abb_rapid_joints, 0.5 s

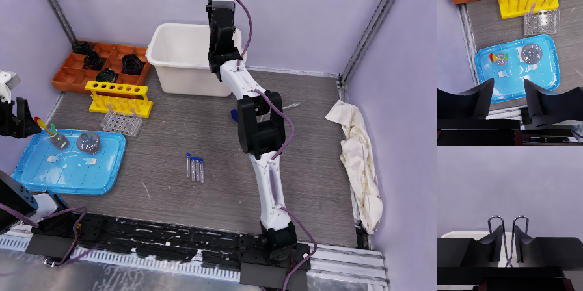R joints 24 135 121 26 20 -6, 659 -76 324, 98 5 20, 5 -100 2, 23. L joints 48 63 63 -63 37 49, 212 422 212, 69 -12 -71, -17 -99 0, 59. Camera -171 -168 828, 53 7 -85, 13 -99 0
T_ROB_R: MoveAbsJ [23.7,135.3,121.1,26.0,20.5,-6.2], vmax, fine, tool0;
T_ROB_R: g_MoveTo 22.6;
T_ROB_L: MoveAbsJ [48.1,63.3,63.3,-62.8,37.3,49.0], vmax, fine, tool0;
T_ROB_L: g_MoveTo 58.8;

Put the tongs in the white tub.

T_ROB_R: MoveAbsJ [24.2,143.9,125.2,26.6,21.9,-4.0], vmax, fine, tool0;
T_ROB_R: g_MoveTo 0.0;
T_ROB_L: g_MoveTo 59.8;
